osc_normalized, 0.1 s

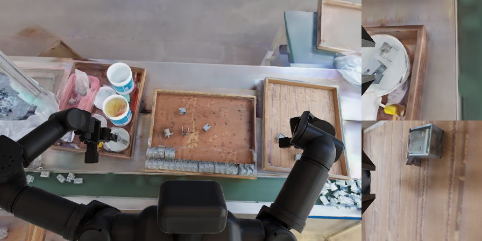R 386 -616 60, 0 -60 -80, 100 -1 1, 31. L 365 354 119, 10 -20 -98, -1 98 -20, 38. Camera 47 19 1227, 36 2 -93, 5 -100 0

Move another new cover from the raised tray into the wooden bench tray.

[-0.006, 0.003, -0.056, 0.005, 0.000, 0.006, 1.00, 0.000, 0.000, 0.000, 0.000, 0.000, 0.000, 0.29]
